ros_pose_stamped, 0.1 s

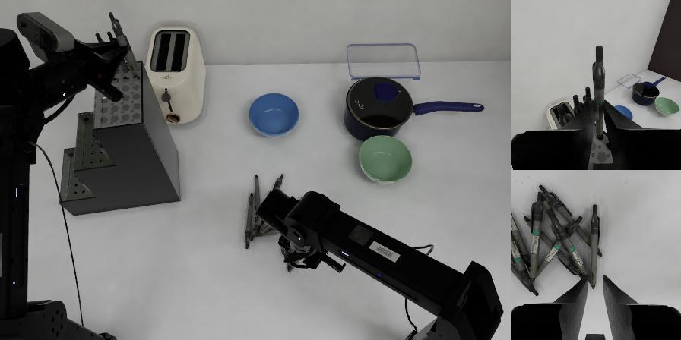R 221 -91 66, 8 -8 -99, -62 -79 1, 18. L 460 222 417, 75 -61 -24, -63 -77 0, 9. Camera 0 0 902, 44 1 -90, 0 -100 -1
right_pose: {position: {x: 0.2210, y: -0.0912, z: 0.0657}, orientation: {x: 0.944, y: -0.324, z: 0.049, w: 0.023}}
right_gripper: {position: 0.0185}
left_pose: {position: {x: 0.4596, y: 0.2216, z: 0.4168}, orientation: {x: 0.743, y: -0.263, z: 0.579, w: 0.208}}
left_gripper: {position: 0.0095}

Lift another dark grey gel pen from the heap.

right_pose: {position: {x: 0.2193, y: -0.0886, z: 0.0390}, orientation: {x: 0.942, y: -0.333, z: 0.027, w: 0.015}}
right_gripper: {position: 0.0183}
left_pose: {position: {x: 0.4584, y: 0.2231, z: 0.4065}, orientation: {x: 0.741, y: -0.262, z: 0.582, w: 0.209}}
left_gripper: {position: 0.0000}
